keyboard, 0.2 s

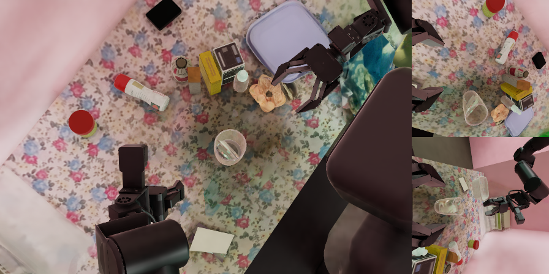R 168 1025 289, -74 33 -59, -62 2 78, 69. L -97 1057 107, 17 89 43, 99 -17 -4, 75. Camera 1199, 0 98 20, 100 0 0

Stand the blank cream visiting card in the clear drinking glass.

R> d22 r2 w19 i5 l5 L> d6 f7 w3 k3 q8 l1 x1
